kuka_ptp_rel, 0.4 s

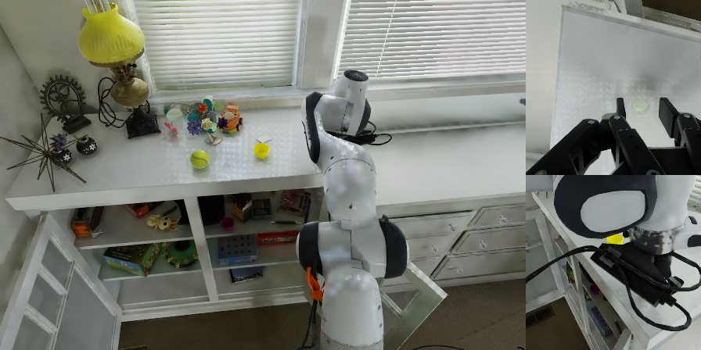R joints -22 40 -14 -54 15 102 -30, 685 -379 21, 18 -1 -98, 8 100 1, 37. Camera -16 192 793, 64 -29 -71, -41 -91 1

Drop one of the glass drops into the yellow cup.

PTP_REL {A1 0.09, A2 -0.44, A3 0.12, A4 -1.36, A5 -0.12, A6 0.92, A7 -0.10}
GRIP(37.1)
